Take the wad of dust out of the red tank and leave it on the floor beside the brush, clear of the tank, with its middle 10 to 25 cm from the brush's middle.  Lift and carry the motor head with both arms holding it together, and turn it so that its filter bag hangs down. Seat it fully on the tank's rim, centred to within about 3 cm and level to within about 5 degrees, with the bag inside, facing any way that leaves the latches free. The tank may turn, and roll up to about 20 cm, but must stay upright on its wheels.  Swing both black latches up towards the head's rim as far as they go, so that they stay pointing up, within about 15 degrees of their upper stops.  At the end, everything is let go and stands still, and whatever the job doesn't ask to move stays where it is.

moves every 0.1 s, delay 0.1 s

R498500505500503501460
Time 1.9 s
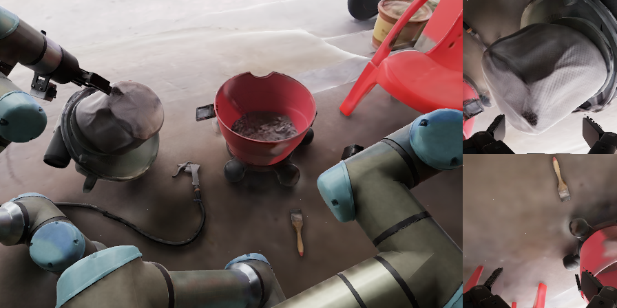C554 R581638343517588544408499539087 L410637408517588545407500536087

R495499511499506501460
R494499514499508502460
R494498514499508501472
R495499514500508502488
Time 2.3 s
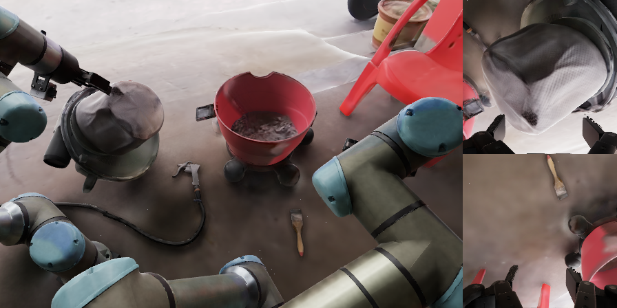C554 R579638346519589542411497546052 L410637408517588545407500536087

R494498515500508502500
R495498515500509502500
R495498513499508501500
R495499513499508501500
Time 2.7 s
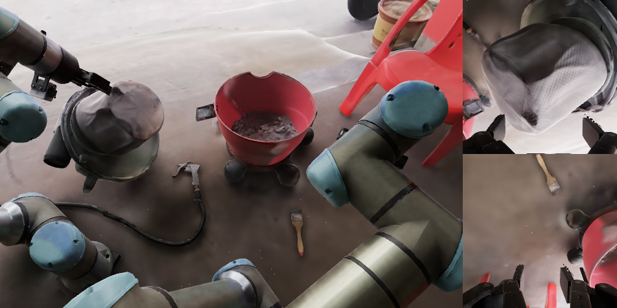C554 R577638351520589540416495554044 L410637408517588545407500536087

R495498514499507501500
R494498515500508502500
R494498515499508502500
R495498513500508502500
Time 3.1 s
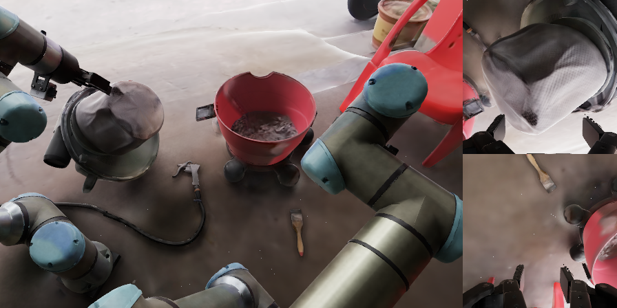C554 R575638356523590536422494563044 L410637408517588545407500536087

R495498514499508501500
R495498514500508501500
R494498515499508502500
R494498515500508502500
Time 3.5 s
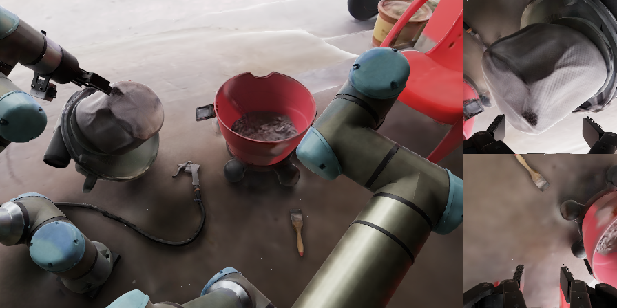C554 R573637360524591533428494570044 L410637408517588545407500536087

R494499513499507502500
R494499513499508501500
R495498513499508501500
R494499515500509502500
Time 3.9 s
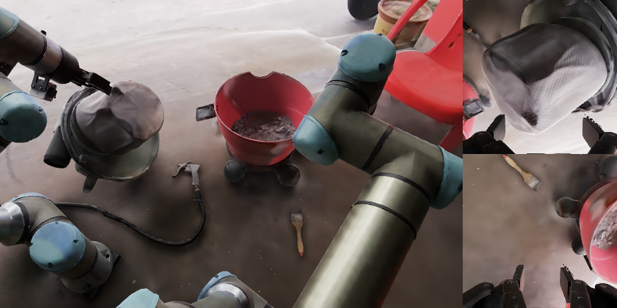C554 R571637365525592530436493576044 L410637408517588545407500536087

R494499515500508502500
R494499513499507502500
R494498513499507501500
R494499514499508502500
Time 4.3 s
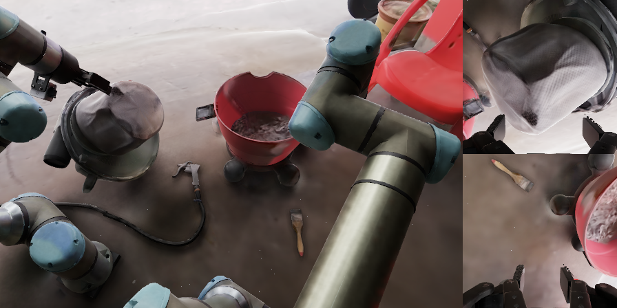C554 R569637371526593526445492583044 L410637408517588545407500536087

R494499515500509502500
R494499515499509502500
R495498513499508501500
R494499513499507501500
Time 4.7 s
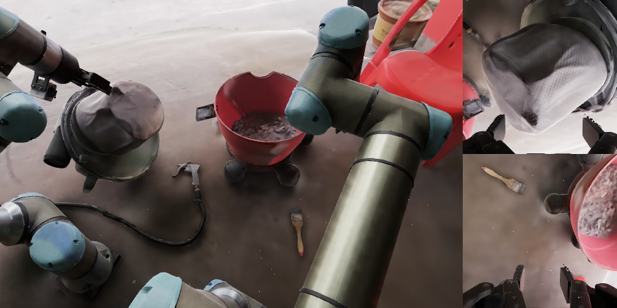C554 R566636376527594523455491589044 L410637408517588545407500536087

R494499514500508502500
R493499515500508502500
R494498515499509502500
R495499513499507501500
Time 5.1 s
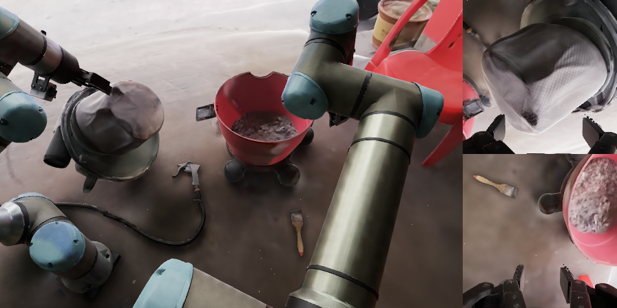C554 R564636381527594519464491593044 L410637408517588545407500536087

R495499513499508502500
R494499514500508502500
R493498515499509502500
R493499515499508501500
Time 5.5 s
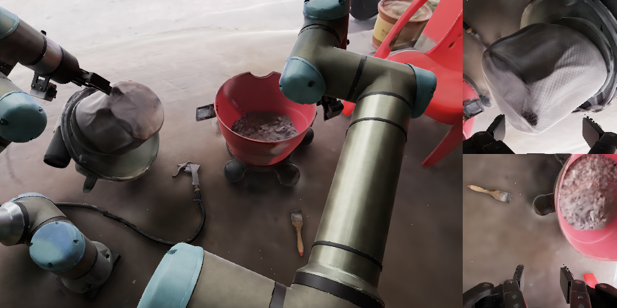C554 R562636386526595516474491596044 L410637408517588545407500536087

R495499513499507501500
R495499513500507502500
R494499514500508502500
R493499516499509502500
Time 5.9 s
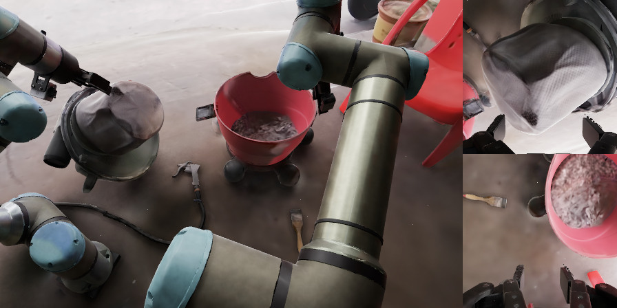C554 R560635391526596512484492598044 L410637408517588545407500536087

R493499516499509502500
R495499513499507502500
R494500513500507501500
R494499514499507501500
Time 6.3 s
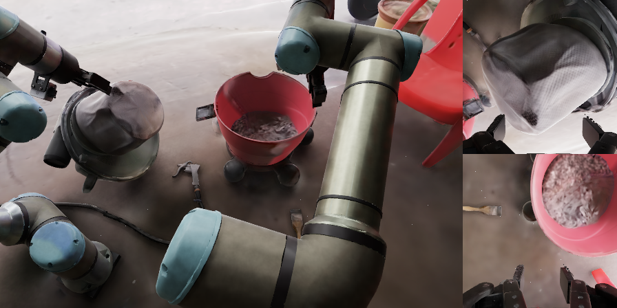C554 R557635396524597509494492600044 L410637408517588545407500536087

R493499515499509502500
R494499515499509502500
R494500513500508502500
R494499514500507501500
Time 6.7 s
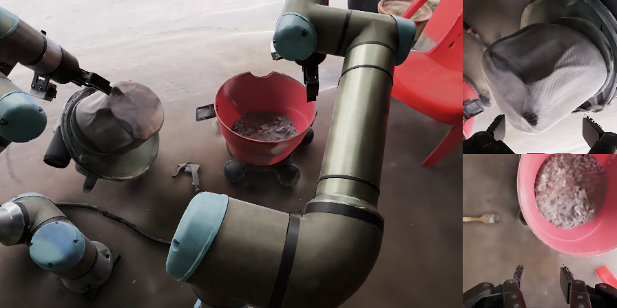C554 R555635401523597505505493600044 L410637408517588545407500536087

R494499514499507502500
R492499516499508502500
R493499515499509502500
R493500513500508502500
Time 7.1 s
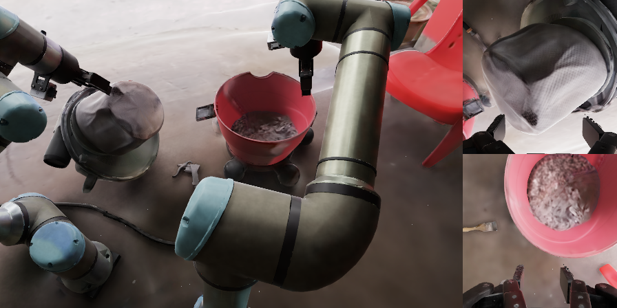C554 R553634406521598502515495599044 L410637408517588545407500536087

R494500513500507502500
R494500514499507502500
R493499516499508502500
R493499515499509502500
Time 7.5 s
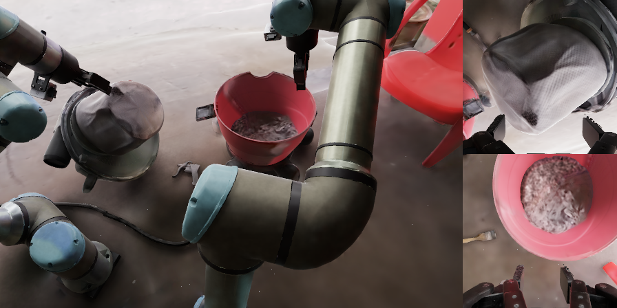C554 R551634411519598500525496597044 L410637408517588545407500536087

R493499513500508501500
R495499512499507501500
R495500511499506501500
R496500511499505502500
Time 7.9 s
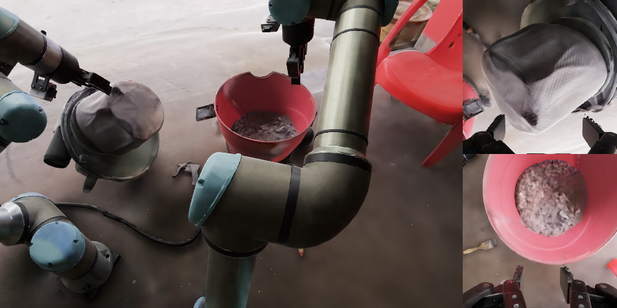C554 R548634415517598497534497594044 L410637408517588545407500536087

R495500509500505501500
R496500509500504501500
R496500507500504501500
R497500507500504501500
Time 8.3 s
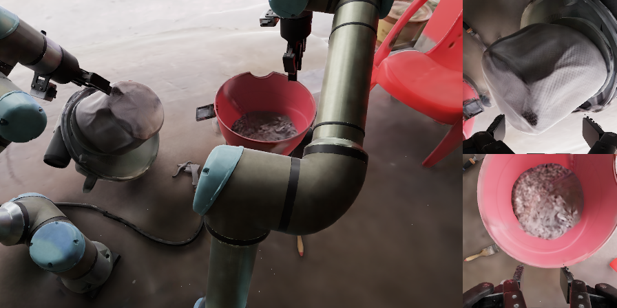C554 R547633418516599496539498592044 L410637408517588545407500536087

R497500506500504501500
R497500506500503501500
R498500505
R498500504500502500500
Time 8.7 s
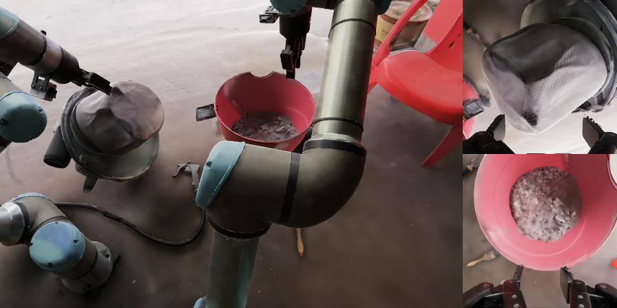C554 R546633421514599495544499590044 L410637408517588545407500536087

R498500504
R498500504499502500500
R499501504499502501500
R499501504
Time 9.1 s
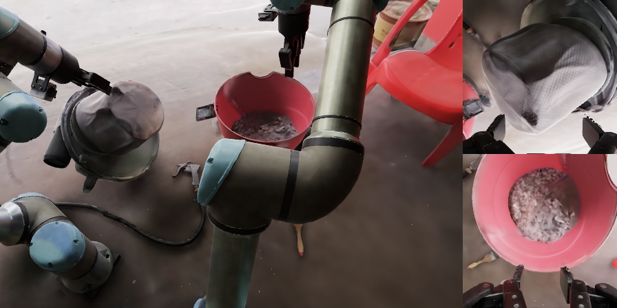C554 R545633422514599494546499589044 L410637408517588545407500536087

R498501503
R499500503500502500500
R499500503
R499500504
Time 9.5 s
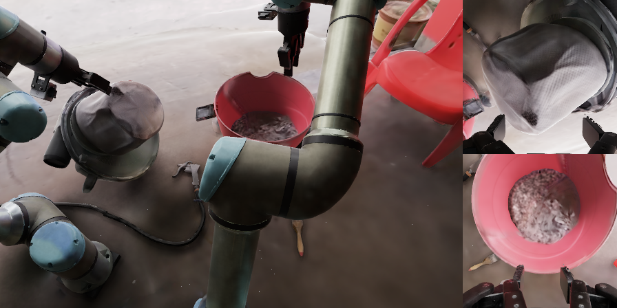C554 R545633423513599493548500588044 L410637408517588545407500536087

R498500503500501501500
R498500503
R499500503500502501500
R500501503
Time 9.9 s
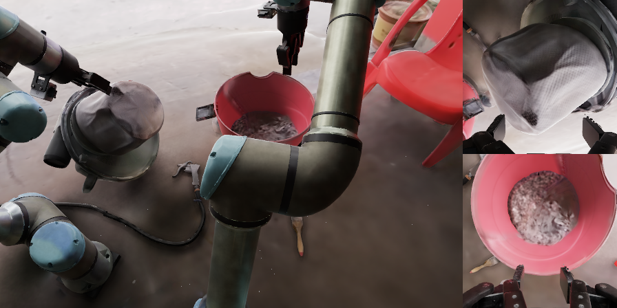C554 R544633424512599493549500587044 L410637408517588545407500536087

R499501503500502500500
R499500503
R499500502
hold
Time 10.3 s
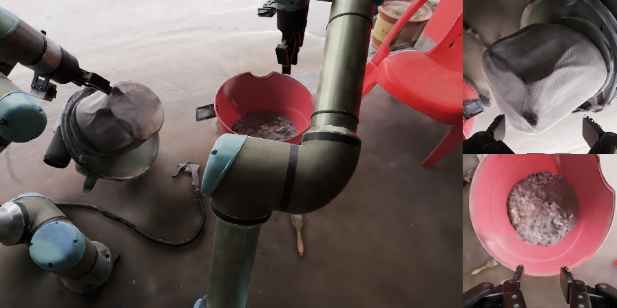C554 R544633425512599493551500586044 L410637408517588545407500536087

hold
hold
hold
R501505502
R505520506499501498500
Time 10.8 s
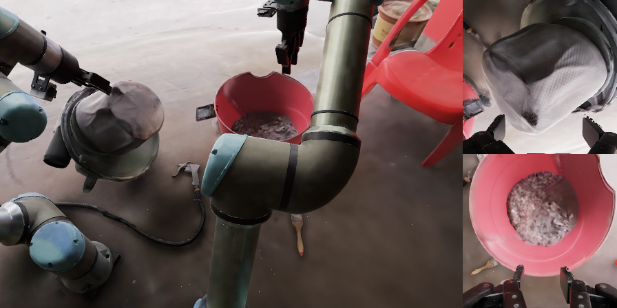C554 R544633425512599493551500586044 L410637408517588545407500536087

R509542511497501496500
R513563513495501493500
R514581512494500492500
R514592506494500491500
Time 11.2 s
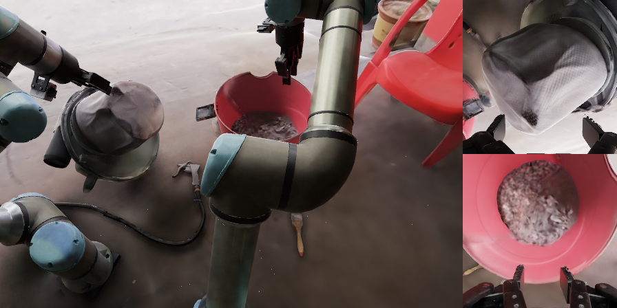C554 R547646428516598490551500586044 L410637408517588545407500536087

R513597498494500491500
R511595490494500490500
R509588484495500491500
R506576480495499492500
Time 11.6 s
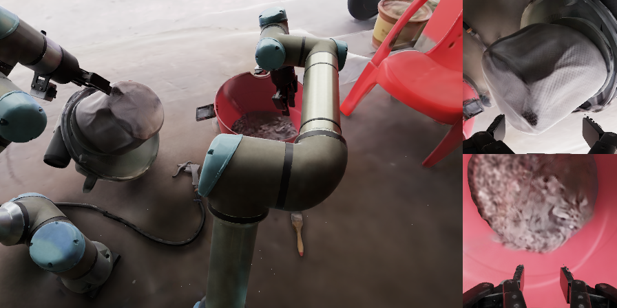C554 R552680428528595483551501586044 L410637408517588545407500536087

R504559480496499494500
R502537486497499496500
R501517494
R500504499
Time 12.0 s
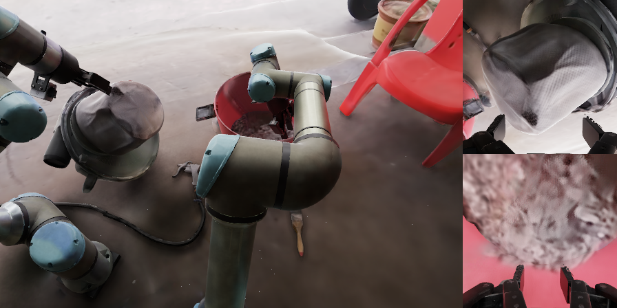C554 R554703422536591478551500586044 L410637408517588545407500536087

hold
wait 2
R502506499500500499500
R504512498
R506516496499500498500
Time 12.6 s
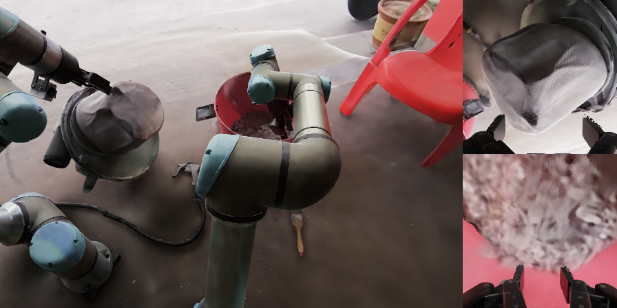C554 R554705421537590478550500586044 L410637408517588545407500536087

R506516496
R506515496498501498500
R504515498
R503516498
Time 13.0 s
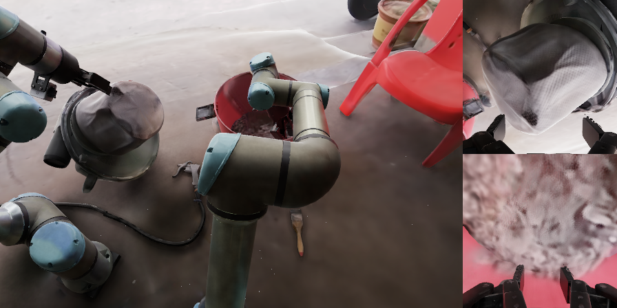C554 R556710420538589477551500586044 L410637408517588545407500536087

R502516499
R503515498
R503513498
R502509498
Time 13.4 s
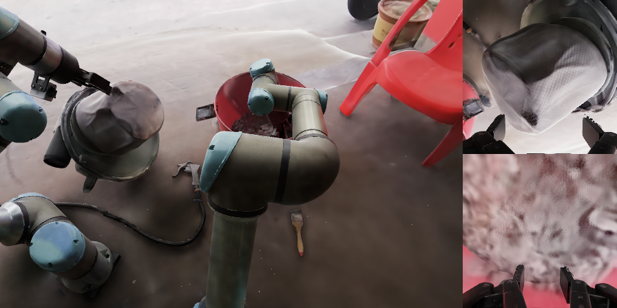C554 R556715420539589476551500586044 L410637408517588545407500536087

R501508499
R501508500
R501510500
R501509500
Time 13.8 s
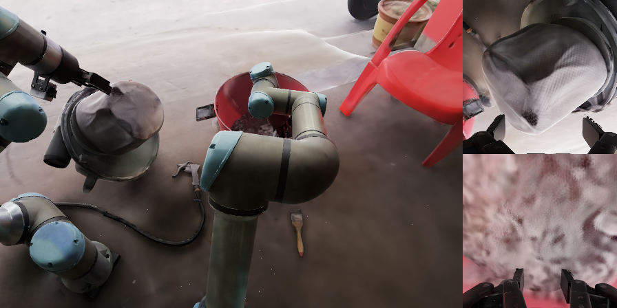C554 R556718420539589476551501586044 L410637408517588545407500536087

R501507499
R499505500
R498503501
R496503502502500503500
